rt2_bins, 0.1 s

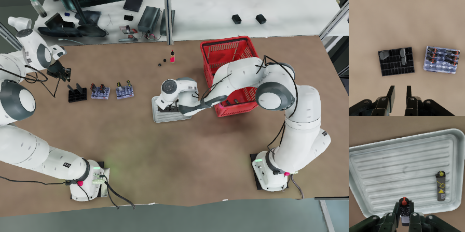R 406 22 90, 30 1 -96, 4 100 2, 19. L 522 644 213, 0 0 -100, 2 -100 0, 22. Camera -175 15 1166, 41 -1 -91, -5 -100 -1

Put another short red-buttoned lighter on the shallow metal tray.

0 128 128 119 128 128 128 254 128 128 128 128 128 128 192
